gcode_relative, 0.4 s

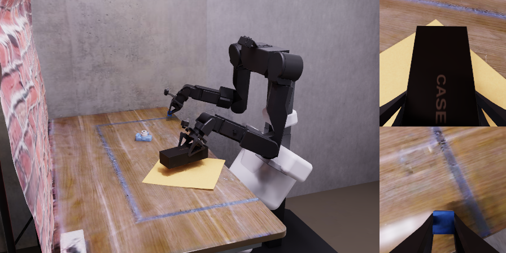R 318 -485 54, 55 -24 -80, -39 -92 1, 24. L 451 142 82, 69 16 -70, 24 -97 1, 79. Camera 1004 1678 791, -33 -88 -34, -94 35 0

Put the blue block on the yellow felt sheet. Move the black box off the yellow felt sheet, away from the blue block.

T1 G91 G1 X11.5 Y35.6 Z8.7 A0.2 B0.1 C4.1 S0.0
T2 G91 G1 X8.0 Y20.1 Z7.0 A0.0 B0.0 C-0.1 S38.3
